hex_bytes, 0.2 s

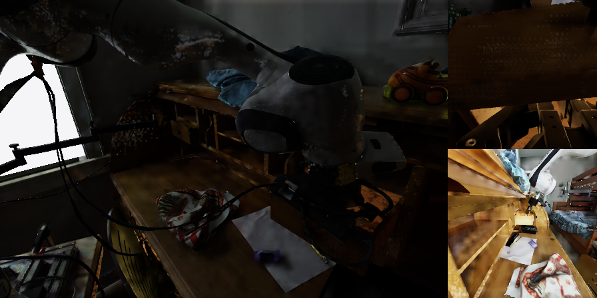R 228 329 368, 34 90 26, -54 -4 84, 10. Camera 521, -3 39 92, 100 7 0

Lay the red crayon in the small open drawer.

7FA8028047F7810804FF9
